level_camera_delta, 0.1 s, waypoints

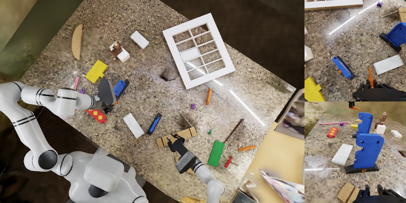R 102 1101 -62, -52 61 60, 66 -16 74, 24. L -187 986 100, 24 97 7, 28 0 -96, 11. Camera 1163, 1 99 11, 100 -1 0

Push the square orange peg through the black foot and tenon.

R492503512495494502499 L527516486499519499489
